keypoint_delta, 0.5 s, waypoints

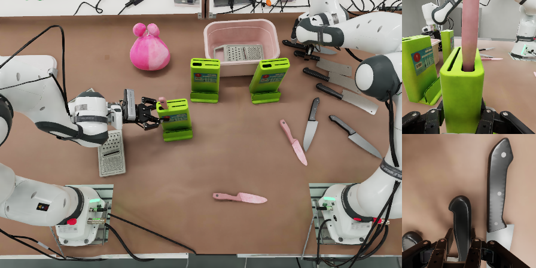R 529 1020 760, 19 98 -8, 33 1 94, 29. L -153 901 392, 93 34 15, 16 0 -99, 49. Camera 1035, -1 95 32, 100 1 0

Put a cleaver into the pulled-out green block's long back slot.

R491448495510501528491500473 L500500501494500537507499459
